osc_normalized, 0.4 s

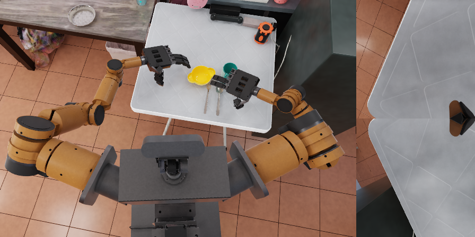R 399 -339 64, 4 -28 -96, -96 -29 5, 150, tips -96 -47 167, -185 -207 114, -161 -231 111, -37 -90 43, -19 -109 35. L 530 26 51, -29 2 -96, 82 -51 -26, 151, tips -94 46 167, -183 208 115, -160 232 110, -36 90 43, -18 109 36. Camera -195 -2 1345, 34 -2 -94, -3 -100 1

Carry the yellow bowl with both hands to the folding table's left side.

[0.028, 0.033, -0.108, 0.000, 0.000, 0.000, -1.00, 0.000, 0.000, 0.000, 0.000, 0.000, 0.000, 0.000, 0.000, 0.000, 0.000, 0.000, 0.000, 0.000, 0.000, 0.000, -0.030, -0.033, -0.133, 0.000, 0.000, 0.001, -1.00, 0.000, 0.000, 0.000, 0.000, 0.000, 0.000, 0.000, 0.000, 0.000, 0.000, 0.000, 0.000, 0.000, 0.000, 0.000]
